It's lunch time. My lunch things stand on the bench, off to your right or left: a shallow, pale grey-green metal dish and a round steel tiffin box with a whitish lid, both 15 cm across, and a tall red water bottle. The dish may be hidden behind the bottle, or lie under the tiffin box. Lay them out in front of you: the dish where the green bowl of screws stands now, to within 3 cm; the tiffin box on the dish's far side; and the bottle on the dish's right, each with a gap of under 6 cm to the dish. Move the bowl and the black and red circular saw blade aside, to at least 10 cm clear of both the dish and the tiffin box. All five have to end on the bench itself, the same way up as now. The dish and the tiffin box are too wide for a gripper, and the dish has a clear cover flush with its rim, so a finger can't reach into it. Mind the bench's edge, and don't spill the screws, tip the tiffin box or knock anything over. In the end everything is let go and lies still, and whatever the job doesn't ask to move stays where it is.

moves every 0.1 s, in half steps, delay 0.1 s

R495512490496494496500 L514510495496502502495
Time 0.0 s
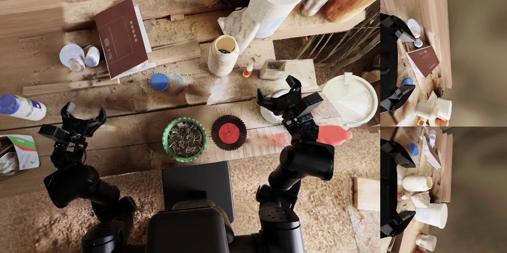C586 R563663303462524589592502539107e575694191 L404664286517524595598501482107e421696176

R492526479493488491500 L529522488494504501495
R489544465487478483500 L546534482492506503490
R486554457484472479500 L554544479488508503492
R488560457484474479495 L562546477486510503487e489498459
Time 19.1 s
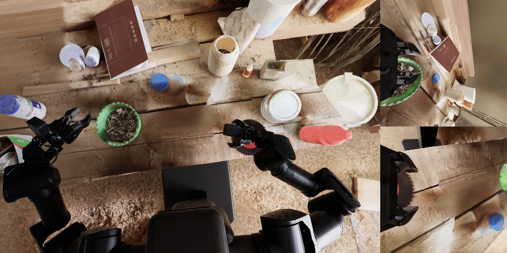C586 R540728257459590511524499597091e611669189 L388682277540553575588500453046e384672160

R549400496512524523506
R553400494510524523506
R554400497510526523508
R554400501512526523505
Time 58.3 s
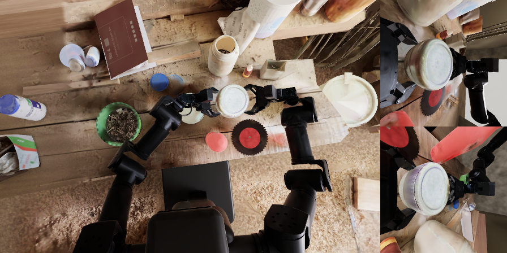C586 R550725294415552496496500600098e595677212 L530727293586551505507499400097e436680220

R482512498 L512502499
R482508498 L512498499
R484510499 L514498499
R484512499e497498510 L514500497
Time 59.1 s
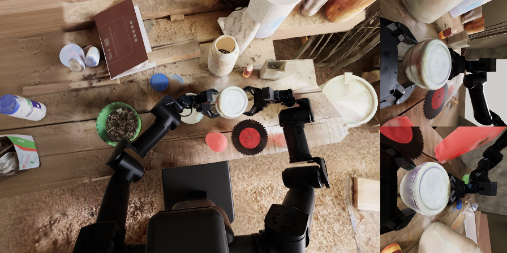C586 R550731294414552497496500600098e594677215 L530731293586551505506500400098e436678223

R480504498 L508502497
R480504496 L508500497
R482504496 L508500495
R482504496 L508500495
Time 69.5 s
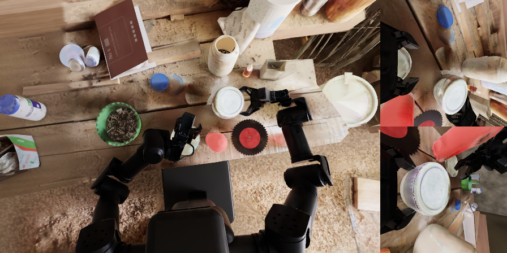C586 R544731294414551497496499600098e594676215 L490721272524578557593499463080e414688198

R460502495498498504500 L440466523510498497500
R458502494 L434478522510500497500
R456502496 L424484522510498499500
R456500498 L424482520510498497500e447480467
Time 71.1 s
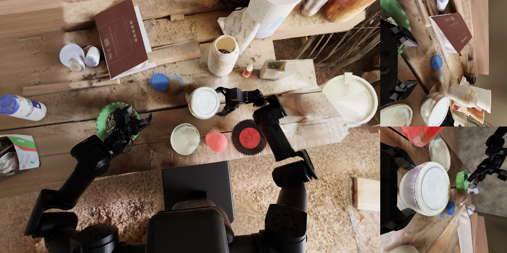C586 R516732294412548496495501600099e585681217 L435709285530559574593499463090e376663174

R454496498 L435454514512498497494
R454496498 L441450513512500497500
R456496498502500504500 L453444508512500497508
R456496498 L463434505512500497508
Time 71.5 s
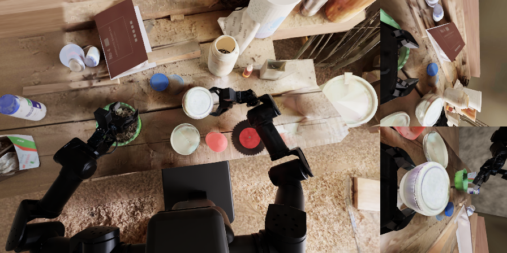C586 R508732294412547496496500600099e582683217 L423700288531552579593499463085e371655170

R456498498 L474428504512500497506e488468479
R454498496 L476426504512500499509e492478479
R456496498 L480424502510500497508
R460496499 L484428501510500497506
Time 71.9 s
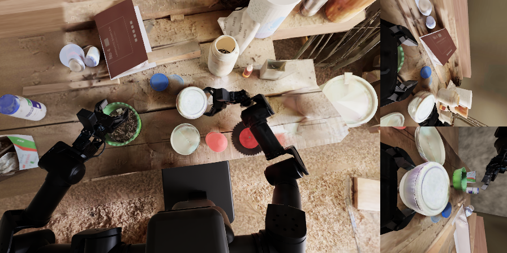C586 R502732294412547496496500600099e579684218 L419688288533547582593500463095e369649166

R470496497 L490452501508500499500
R474496498 L492460501506500499508
R476498498 L492460501506500497508
R476498498e480508500 L492458503508500499506
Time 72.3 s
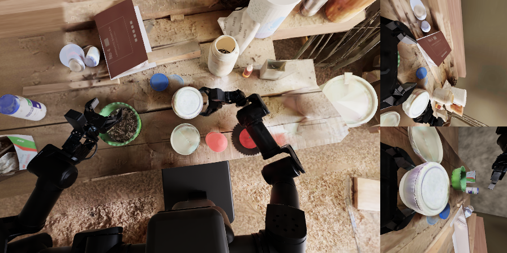C586 R496731294412547496496500600099e576684219 L416677288533542585593500463104e369647163

R480498498500498504500e482508498 L494468501
R482496496 L496472502504500498500
R486500497 L498474502e504512494
R488500497 L498478500
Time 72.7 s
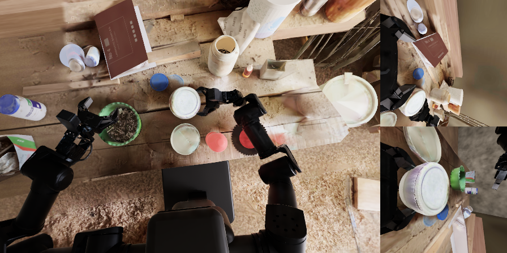C586 R494731294411546496495499600099e574685219 L415674288533541585593500464106e369648162

R488498497 L498474502506500499500
R488498497 L498476504506500499500
R488498499 L498480502
R488498499 L500482502
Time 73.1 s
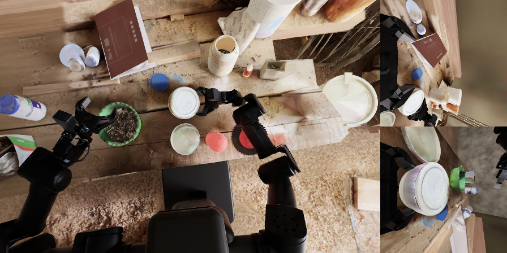C586 R493731294411546496495500600099e574685219 L414671288533539586593500464106e370649161

R490498497 L500486502
R494500497 L502492500
R494500497 L502492500
R494500497 L502492502
R494500497 L500492502
R494500497 L500494502
R494500497 L500494502
R496500498 L500492502
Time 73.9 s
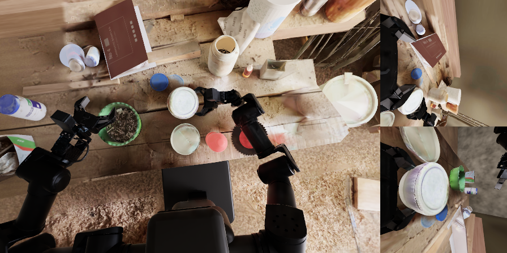C586 R492731294411546496495500600099e573685219 L414670288534539586593500464106e370649161

L502492500
L502494500
L502492502
L500494502
L500494502
R522492502 L500494502
R546486502 L500492502
R570458506500502498504 L502492502
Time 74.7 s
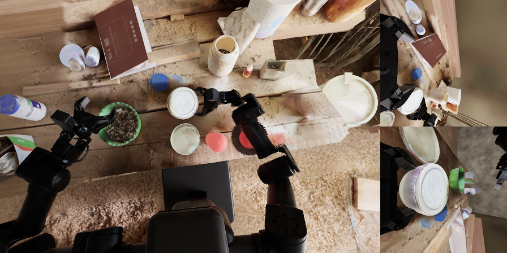C586 R495730294411545495494500600098e576684219 L414670288534539586593500464106e370649161

R578434507 L500494502
R574416508502502500506 L500494500
R572414506 L500494500
R570412506 L500494502
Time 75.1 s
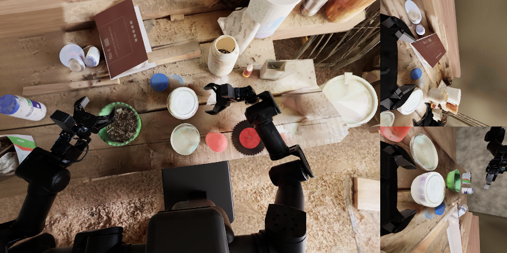C586 R508715294411545495495501600104e586681217 L414669288534538586593500464106e370649161

R570412506 L502496500
R544446506
R518482504 L502496500
L502496502
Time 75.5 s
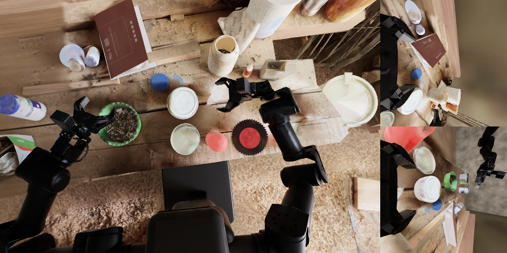C586 R516704295411545496495500600104e592677216 L414669288534538586593500464106e370649161

L502496502
R504500500
R504500500 L500496500
L500496500
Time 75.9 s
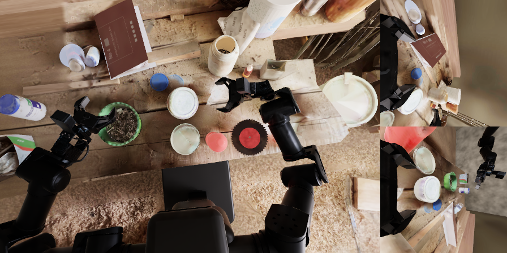C586 R516704295411545496495500600104e592677216 L415669288534538586593500464106e370649161

hold
hold
hold
hold
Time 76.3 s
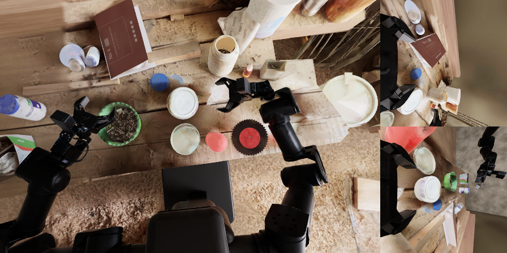C586 R516704295411545496495500600104e593677216 L415669288534538586593500464106e370649161

hold
hold
hold
hold
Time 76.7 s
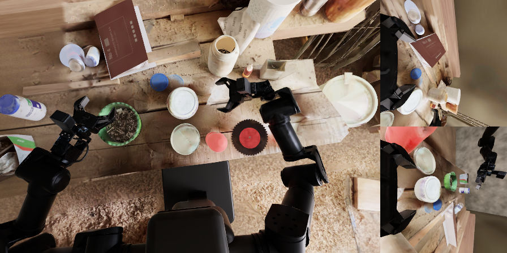C586 R516704295411545496495500600104e593677216 L415669288534538586593500464106e370649161

hold
hold
hold
hold
